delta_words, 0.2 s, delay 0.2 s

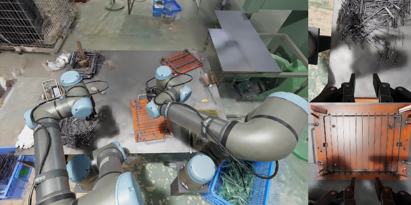R 63 844 549, 0 100 3, -18 -3 98, 39. L -317 786 440, 0 100 1, -16 -1 99, 36. Camera 980, 2 82 57, 100 -2 0

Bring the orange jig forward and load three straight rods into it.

done
